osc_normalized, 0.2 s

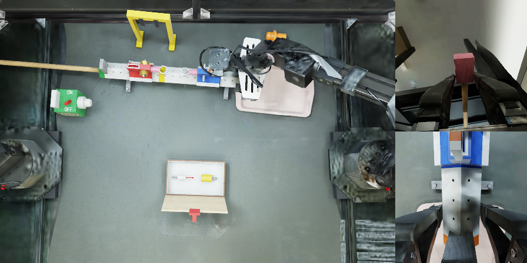R 228 -115 57, 0 24 -97, 100 -7 -2, 42. L 289 718 67, 6 -2 -100, 100 -8 6, 30. Camera -1 4 897, 10 -1 -99, 0 -100 1

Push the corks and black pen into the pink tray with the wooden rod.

[0.002, 0.002, 0.000, 0.000, 0.000, 0.000, 1.00, 0.000, -0.031, -0.001, 0.000, 0.000, 0.000, 1.00]
